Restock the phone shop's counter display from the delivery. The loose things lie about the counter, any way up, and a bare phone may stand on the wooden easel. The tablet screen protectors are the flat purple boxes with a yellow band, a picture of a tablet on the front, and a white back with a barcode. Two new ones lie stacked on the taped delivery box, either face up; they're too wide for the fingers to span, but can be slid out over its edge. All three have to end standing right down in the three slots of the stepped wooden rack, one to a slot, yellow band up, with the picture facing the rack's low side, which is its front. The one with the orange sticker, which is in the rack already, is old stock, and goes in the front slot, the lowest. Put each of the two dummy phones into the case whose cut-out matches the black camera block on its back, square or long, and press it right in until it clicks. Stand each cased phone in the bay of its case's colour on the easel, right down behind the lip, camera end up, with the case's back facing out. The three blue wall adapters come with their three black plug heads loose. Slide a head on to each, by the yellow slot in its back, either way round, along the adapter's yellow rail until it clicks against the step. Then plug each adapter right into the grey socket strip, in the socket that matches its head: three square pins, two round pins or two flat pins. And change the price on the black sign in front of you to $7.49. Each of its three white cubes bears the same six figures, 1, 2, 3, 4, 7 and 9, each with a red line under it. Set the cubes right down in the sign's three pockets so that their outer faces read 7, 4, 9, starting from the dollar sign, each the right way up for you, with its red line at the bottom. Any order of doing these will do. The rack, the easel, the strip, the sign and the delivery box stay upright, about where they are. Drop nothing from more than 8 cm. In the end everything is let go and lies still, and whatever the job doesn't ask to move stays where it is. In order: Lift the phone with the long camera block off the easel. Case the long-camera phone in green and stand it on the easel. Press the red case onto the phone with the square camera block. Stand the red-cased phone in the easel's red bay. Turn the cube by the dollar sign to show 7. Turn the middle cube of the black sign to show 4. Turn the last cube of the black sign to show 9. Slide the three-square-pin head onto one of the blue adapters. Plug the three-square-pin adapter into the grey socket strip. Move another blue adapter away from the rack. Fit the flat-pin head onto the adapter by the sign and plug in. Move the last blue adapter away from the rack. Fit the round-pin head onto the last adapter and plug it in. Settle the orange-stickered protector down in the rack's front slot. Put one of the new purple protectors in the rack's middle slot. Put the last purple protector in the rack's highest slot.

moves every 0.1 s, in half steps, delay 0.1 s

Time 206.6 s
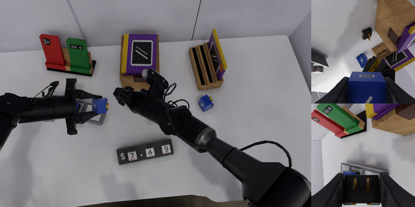C568 R475665323435557550558580483039 L461659314572562531502453588036

R508428438422530561490
R502430434420526559490
R499432432416522556490
R492440433418518553490
R490446437423516549490
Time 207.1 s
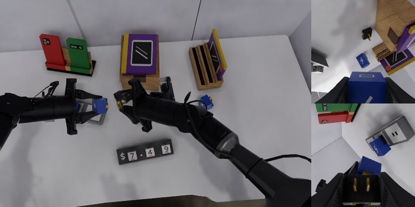C568 R476652312422552535517571431039 L461659314572562531502453588036

R485468459443510536490
R481490479462506526490
R485500491481502513490
R488508497489500507490
R492508497494498504490
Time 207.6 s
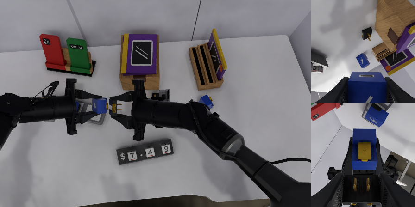C568 R473647306415546526499548412039 L461659314572562531502453588036

R494504496
R496502496
R498500496
R498500496
R498500496
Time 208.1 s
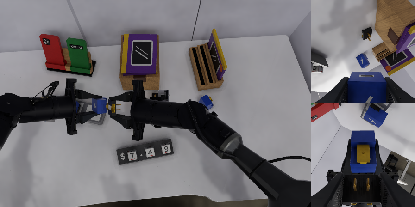C568 R472648306415545526498547412039 L461659314572562531502453588036

hold
hold
hold
hold
R502506498502498502490
